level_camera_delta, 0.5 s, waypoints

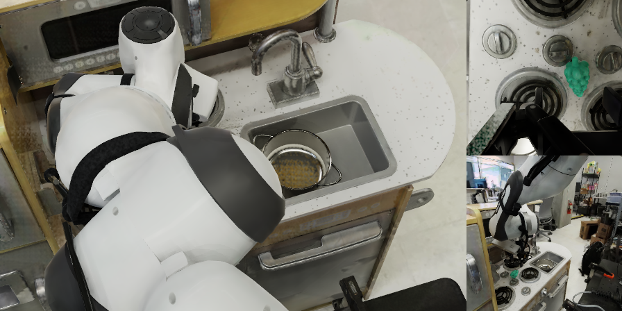R -116 1104 690, -3 99 10, -49 -10 87, 63. Camera 1290, 0 86 52, 100 0 0

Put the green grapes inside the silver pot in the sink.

R493574532499497501499
